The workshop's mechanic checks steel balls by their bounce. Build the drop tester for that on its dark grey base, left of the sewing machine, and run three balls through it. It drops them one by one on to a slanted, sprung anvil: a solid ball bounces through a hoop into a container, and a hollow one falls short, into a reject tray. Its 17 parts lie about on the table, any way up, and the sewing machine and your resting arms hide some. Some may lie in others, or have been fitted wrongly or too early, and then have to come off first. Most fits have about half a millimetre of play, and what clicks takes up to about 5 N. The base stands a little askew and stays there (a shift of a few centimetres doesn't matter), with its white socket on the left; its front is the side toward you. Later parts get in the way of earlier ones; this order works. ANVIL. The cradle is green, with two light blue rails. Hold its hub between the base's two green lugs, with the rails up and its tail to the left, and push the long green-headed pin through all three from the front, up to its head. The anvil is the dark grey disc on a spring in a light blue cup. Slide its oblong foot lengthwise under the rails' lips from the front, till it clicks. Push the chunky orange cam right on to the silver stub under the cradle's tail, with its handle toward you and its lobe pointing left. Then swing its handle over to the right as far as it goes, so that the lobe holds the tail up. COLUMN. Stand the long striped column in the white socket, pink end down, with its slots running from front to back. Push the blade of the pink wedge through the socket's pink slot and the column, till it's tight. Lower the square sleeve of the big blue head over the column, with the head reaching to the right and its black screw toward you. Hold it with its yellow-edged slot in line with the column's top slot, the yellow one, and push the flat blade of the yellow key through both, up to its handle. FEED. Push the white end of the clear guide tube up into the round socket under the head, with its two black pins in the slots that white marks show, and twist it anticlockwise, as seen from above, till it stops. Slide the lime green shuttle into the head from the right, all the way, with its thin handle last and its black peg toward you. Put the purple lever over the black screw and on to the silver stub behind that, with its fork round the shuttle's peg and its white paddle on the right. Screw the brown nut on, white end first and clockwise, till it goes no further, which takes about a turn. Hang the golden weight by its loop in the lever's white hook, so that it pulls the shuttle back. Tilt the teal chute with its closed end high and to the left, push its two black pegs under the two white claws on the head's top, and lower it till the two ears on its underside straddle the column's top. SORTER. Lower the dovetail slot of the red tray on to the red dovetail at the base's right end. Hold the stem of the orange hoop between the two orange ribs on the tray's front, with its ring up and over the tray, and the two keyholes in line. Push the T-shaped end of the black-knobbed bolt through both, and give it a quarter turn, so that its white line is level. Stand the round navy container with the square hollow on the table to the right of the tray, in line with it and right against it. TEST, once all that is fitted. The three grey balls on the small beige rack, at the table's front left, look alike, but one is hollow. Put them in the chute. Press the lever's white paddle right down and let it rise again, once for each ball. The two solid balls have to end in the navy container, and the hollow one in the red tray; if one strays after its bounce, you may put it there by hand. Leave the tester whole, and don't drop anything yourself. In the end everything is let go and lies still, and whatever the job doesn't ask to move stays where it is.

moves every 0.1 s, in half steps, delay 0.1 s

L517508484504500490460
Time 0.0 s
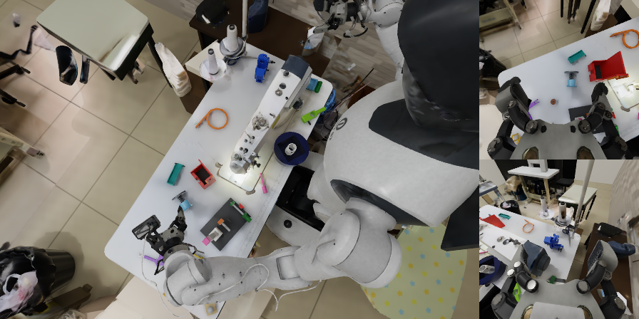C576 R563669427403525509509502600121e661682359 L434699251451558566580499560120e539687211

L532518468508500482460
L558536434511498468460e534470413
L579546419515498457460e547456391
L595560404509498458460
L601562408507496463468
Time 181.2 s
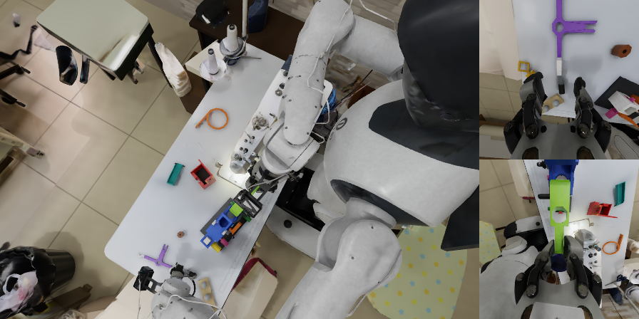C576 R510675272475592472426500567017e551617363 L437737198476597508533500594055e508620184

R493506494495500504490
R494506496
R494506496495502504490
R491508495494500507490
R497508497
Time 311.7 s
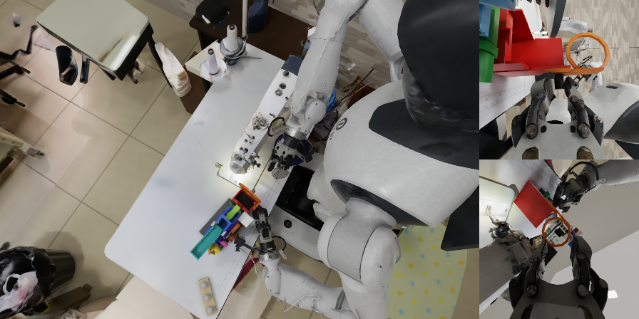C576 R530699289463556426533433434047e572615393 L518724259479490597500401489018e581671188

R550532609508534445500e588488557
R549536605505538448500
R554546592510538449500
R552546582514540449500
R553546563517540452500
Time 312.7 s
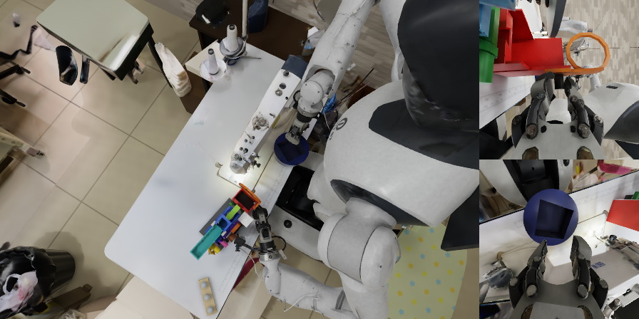C576 R557721327495594466430472434047e589613405 L518724259479490597500401489018e581671188

R546540518523530461500
R539536517522526468500
R529526512514518477500
R518518508509510486500
R509510505505504491500
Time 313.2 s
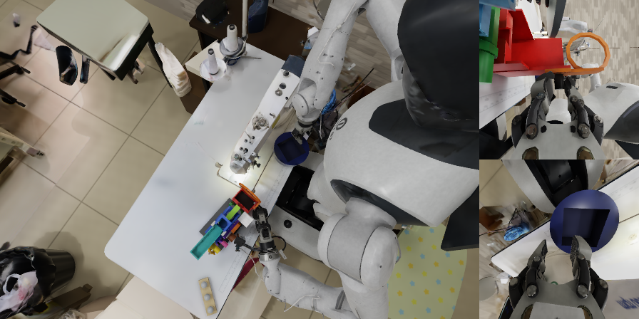C576 R566729332517597481413506452047e579617399 L518724259479490597500401489018e581671188

R503504501
hold
hold
hold
L500500500495498504490
L501500502489498511490
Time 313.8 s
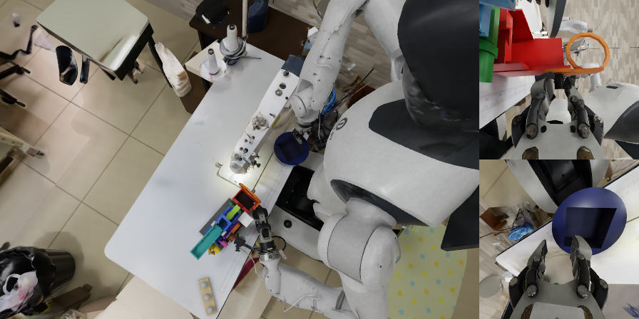C576 R567730332519597483412509452047e577617398 L518724259479490597500401490018e582671188

L500498500480500519490
L500498500473500524490
L500498500470500527490e551494525
L500498500470500527490e555498536
L497496499472498526490
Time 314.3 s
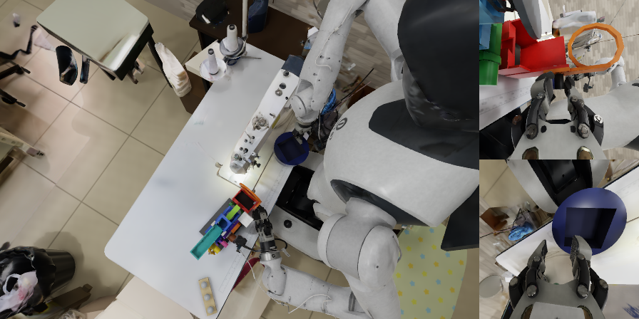C576 R567730332519597483412509452047e577617398 L519725259480507598520403511018e590669190

L497496499472498526490
L498496501473498528490
L498496501473498528490
L498496501473498528490
L498496501473498528490
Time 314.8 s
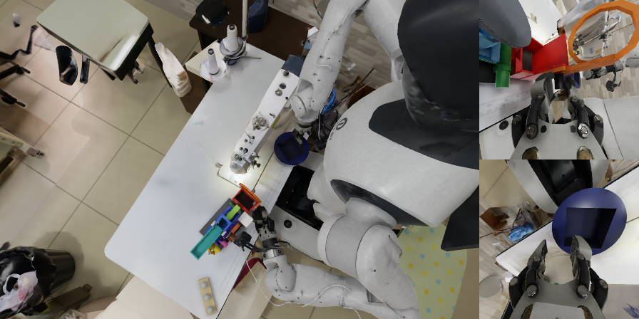C576 R567730332519597483412509452047e577617398 L519725259475527593542417535018e602667200

L498496501473498528490
L498496501473498528490
L498494501472498526490e535480540
L499494503472498526490e536476535
L501496504472500526490
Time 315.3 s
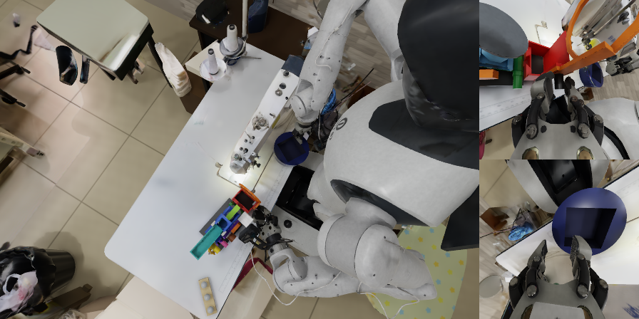C576 R567730332519597483412509452047e577617398 L519725259466543583560442555018e612665214

L501496504473500528490
L499496503473498528490e531470535
L501496504484500515490e518478512
L501496504
hold
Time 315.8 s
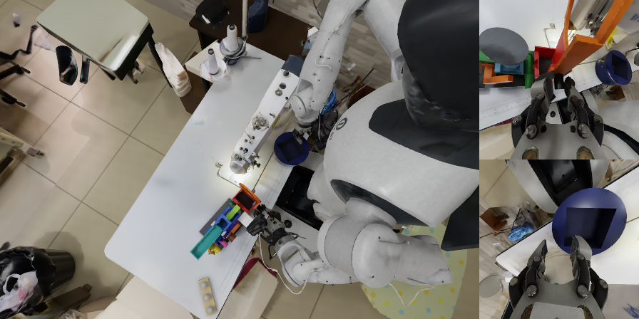C576 R567730332519597483412509452047e577617398 L519725259457552573569467564018e618660223

hold
hold
Le500490472
Le497480443
L504500500e493474429
L504502500e488472427
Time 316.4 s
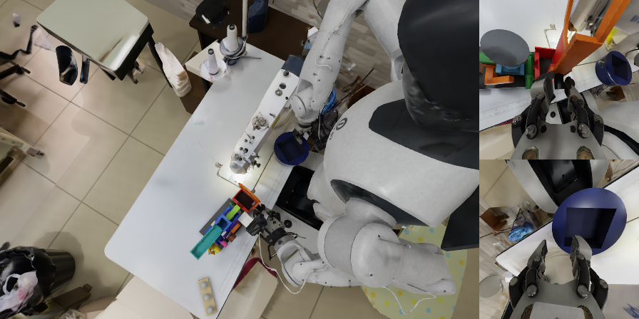C576 R567730332519597483412509452047e577617398 L518725259456552573569467564018e618658216

Le484470422
Le477466416
L504502500e472464414
L504502500e470464419
hold
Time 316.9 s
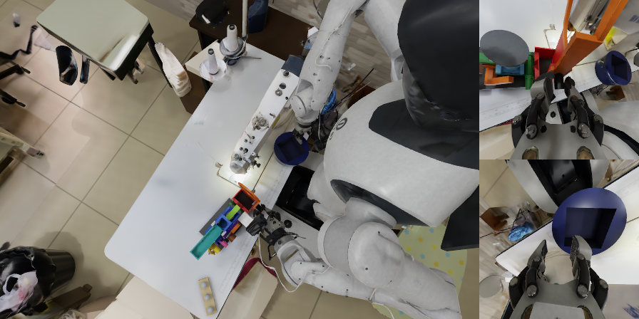C576 R567730332519597483412509452047e577617398 L518725259457552574569467564018e615653203

hold
hold
hold
hold
L500500500494498507490
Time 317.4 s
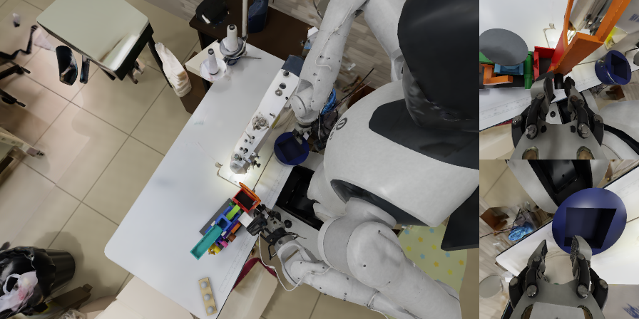C576 R567730332519597483412509452047e577617398 L519725259457552574569467564018e613651198

L498500501487496512490
L499498503483498516490
L499498503478500522490
L499498503480498521490
L501498502484498515490
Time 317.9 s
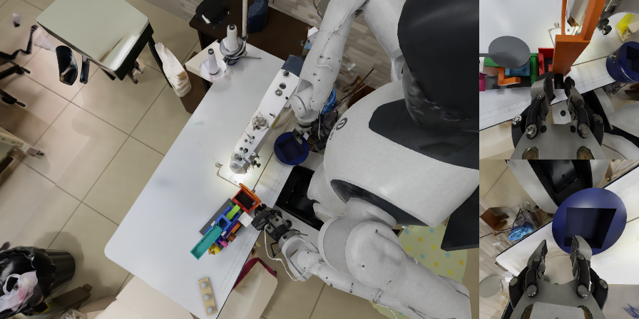C576 R567730332519597483412509452047e577617398 L519725259449556565572487568018e616648201

L501498502492498507490
hold
hold
hold
hold
hold
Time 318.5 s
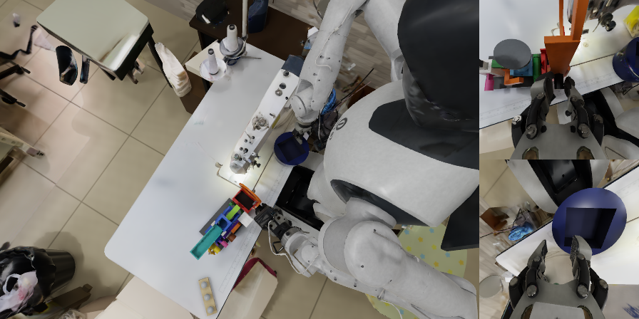C576 R567730332519597483412509452047e577617398 L519725259446557562572493569018e618646202

L498498501500500500517
L498498501500500500517
L500500500500500500514
hold
hold
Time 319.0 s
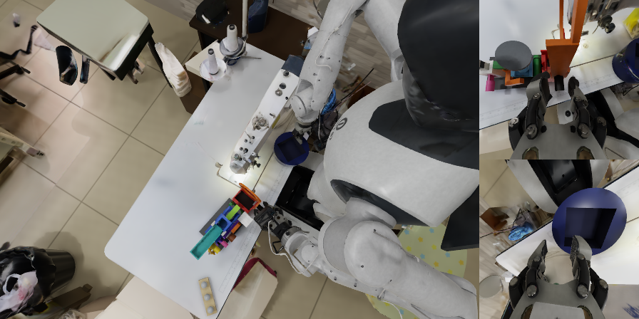C576 R567730332519597483412509452047e577617398 L519725259445556562572493569033e618646202

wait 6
L515494483
L529488469
L533488463
L529490469
L517494483
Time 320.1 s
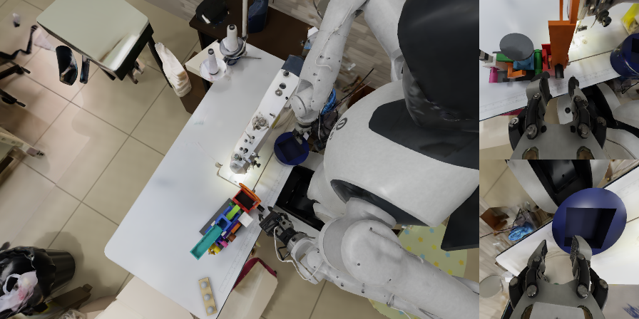C576 R567730332519597483412509452047e577617398 L523723254445556562572493569033e620639201

L506498493
hold
hold
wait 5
L486510486500496500467
L472520473497490499467
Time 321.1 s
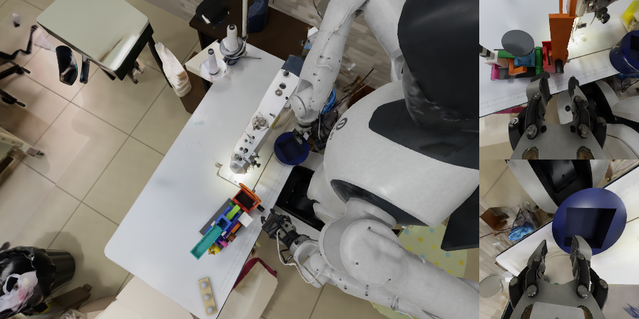C576 R567730332519597483412509452047e577617398 L524723252445556562572493569027e620638201

L448538452495482498479
L432548437495474498500
L420556424493470499500
L417558421493470499500
L415558422493470499500
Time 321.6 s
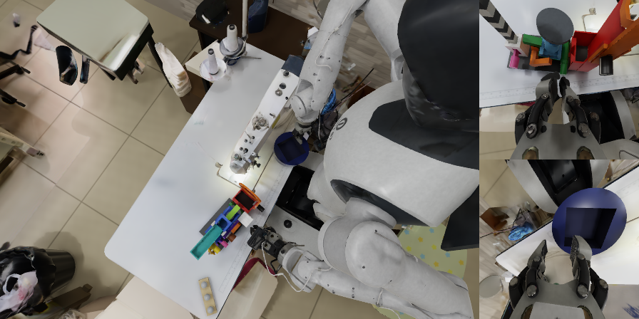C576 R567730332519597483412509452047e577617398 L510733238436560548557495582000e616650203

L416558424493472499500
L427550437496476500500
L437540445496478500500
L457528461497484499500
L469520476498490501500
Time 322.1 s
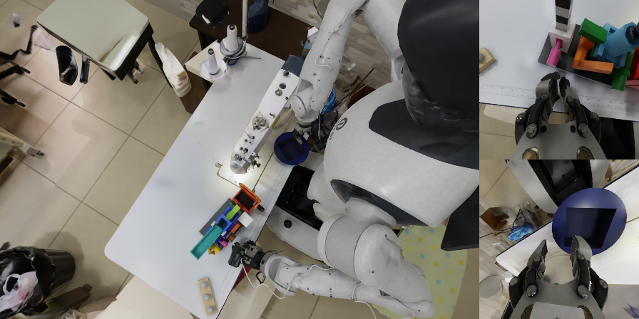C576 R567730332519597483412509452047e577617398 L493746222429563530537498593000e607665204

L484512487
L494504496
hold
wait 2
L494502502
L489502504501500497500
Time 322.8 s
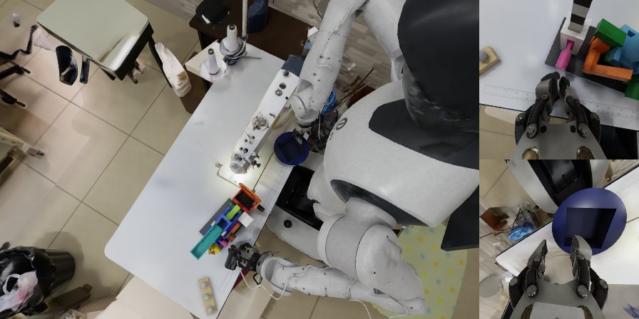C576 R567730332519597483412509452047e577617398 L490747220427563527534499594000e605668205

L488500507
L490500508
L492498507
L492498507
L493498509501502502500
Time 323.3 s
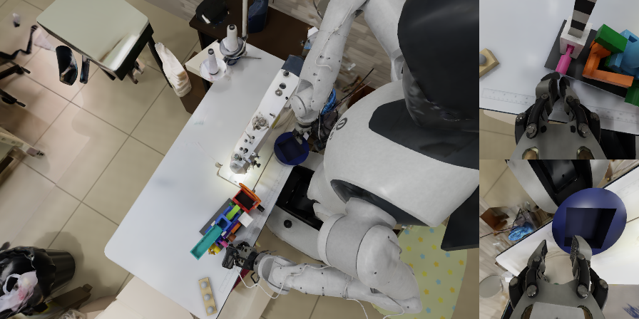C576 R567730332519597483412509452047e577617398 L488748221428564527534498594000e604669205

L493498509
L495498509
L494498511503502501500
L494496511
L493496514
L493496514
L494496513
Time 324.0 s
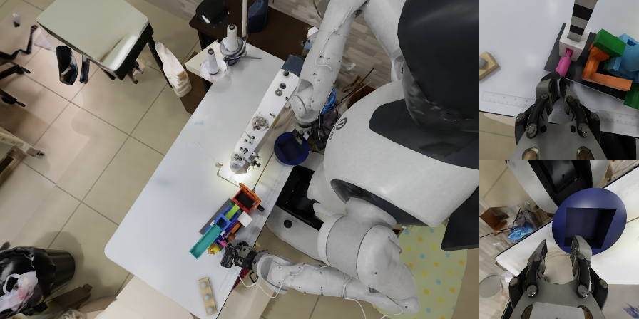C576 R567730332519597483412509452047e577617398 L487747221428564528534498594000e603670205

L500500500500500500500
hold
L501498502
hold
L503500497
L508504493499500498500
L511506489
L513508488497498497500
L508506493
L506502498
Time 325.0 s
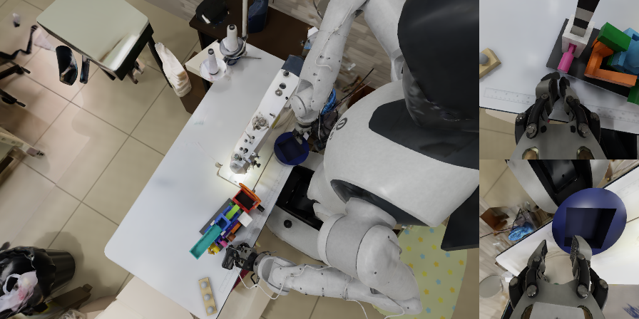C576 R567730332519597483412509452047e577617398 L489748219428565526534499594000e603669204

hold
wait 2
R506518498
R510536494
R515546494
R515548494
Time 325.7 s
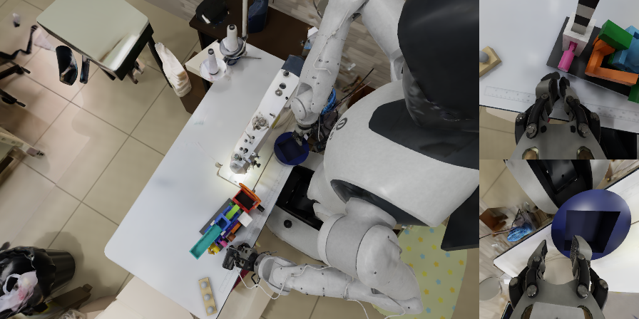C576 R568734331519597482412508452047e576621398 L489748219429565526534500594000e604669204

R513542495
R513536495e500538500
R509530496e503534501
R507526495
R501514497
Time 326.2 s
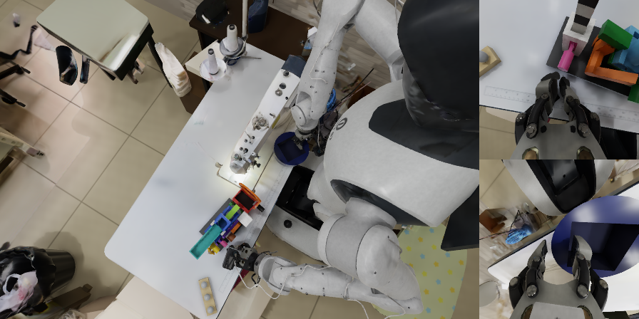C576 R570743330520596482413509452047e574629397 L489748219429565526534499594000e604669204

R500506500
hold
hold
R500502500500502500460
R500502500500502500460
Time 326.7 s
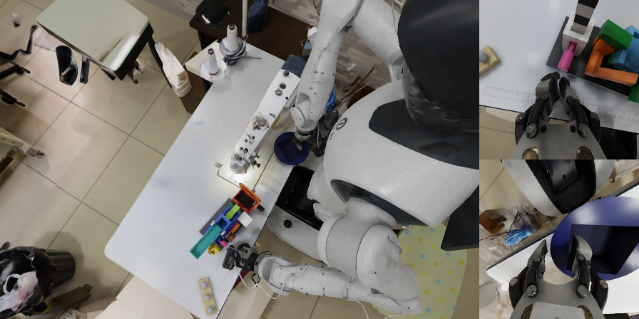C576 R570744329519596482412509453041e574630397 L489748219429565526534499594000e604669204

R501500502500502500465
R501500502500500500468
R501500502500500500468
R501500502500500500468
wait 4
R494484490499502498490
R485468478499504496490
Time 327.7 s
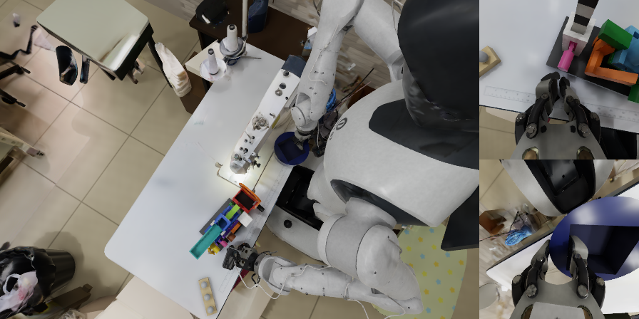C576 R571744330520596482412509453033e574630396 L489748219429565526534499594000e604669204

R459466445492512490490
R441472422485520484490
R427486398489532494490
R428494385497538503490e460550454
R433500376503540507490e460564443
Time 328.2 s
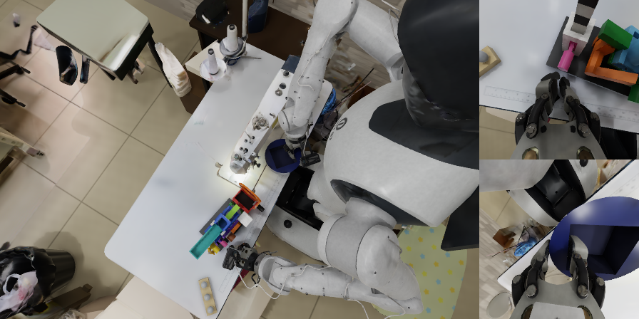C576 R559739314522594473405514471033e567632389 L489748219429565526534499594000e604669204

R435504371504544509490
R443504385506540509490
R452504403506534504490
R466502432503522503490
R475500450501514504490e492532464
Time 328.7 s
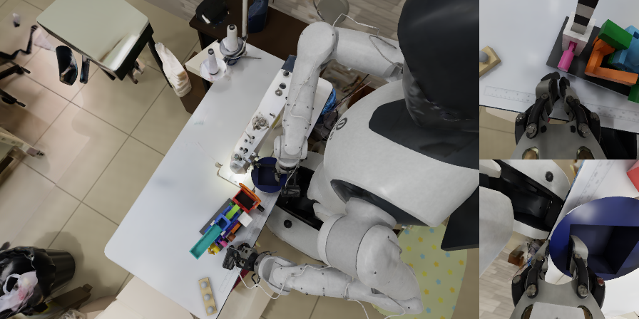C576 R545742290507596475401509507033e558644374 L489748219429565526534499594000e604669204

R489498472501508502490e500522483
R494494481
R496492489
R496494491
R496494491
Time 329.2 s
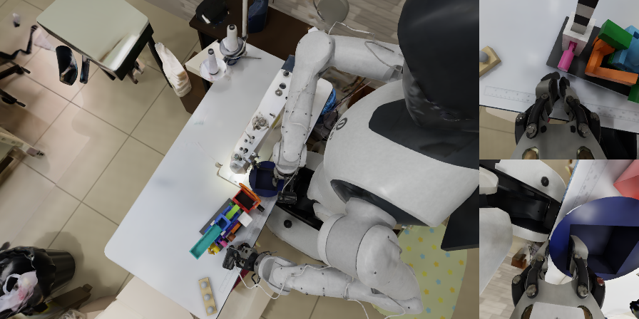C576 R543742286505597476401508512033e557648370 L489748219429565526534499594000e604669204

R497494493
R498496494
R499498496
hold
hold
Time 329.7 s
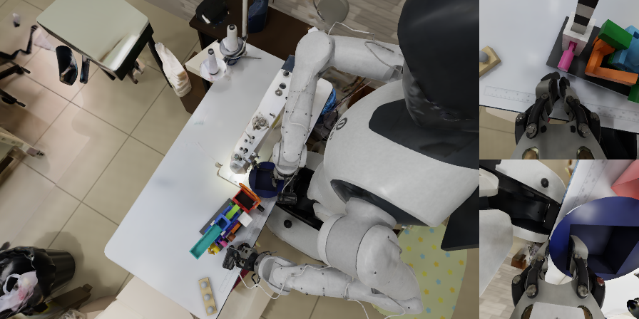C576 R543742285505597475401508512033e557648370 L489748219429565526534499594000e604669204

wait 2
R496502500
R491504499
R491502499
R490502497
R490504497
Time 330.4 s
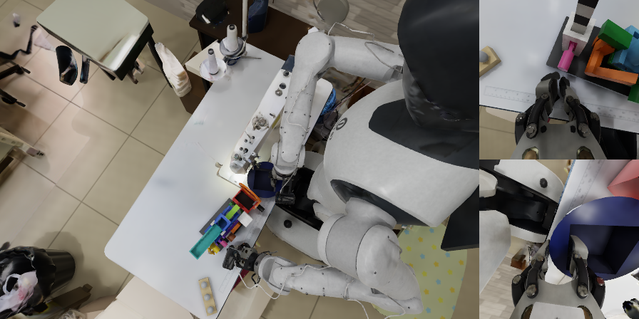C576 R541742285505597475401508512033e557648370 L489748219429565526534499594000e604669204

R491504499
R493504499
R491506499
R493506499
R495508498
